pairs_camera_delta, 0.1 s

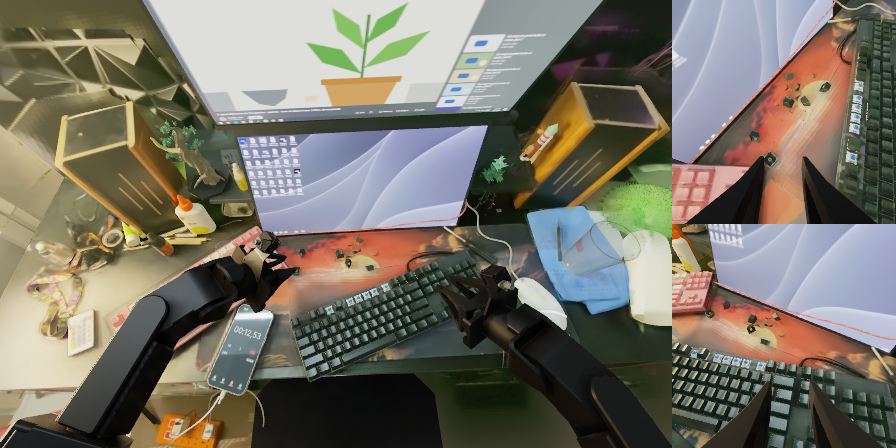R 197 108 522, -47 -40 79, 84 -47 27, 28. L -96 80 569, 59 -14 79, 63 69 -35, 29. Base. Camera 655, -1 -51 -86

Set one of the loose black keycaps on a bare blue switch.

R: position x=+0 y=+0 z=+0 rotation rx=+0.0 ry=+0.1 rz=+0.0 grip=+1 | L: position x=+16 y=-11 z=+21 rotation rx=-2.2 ry=+0.4 rz=+8.3 grip=+1 | base forward=+0 left=+0 turn_left=+0.0
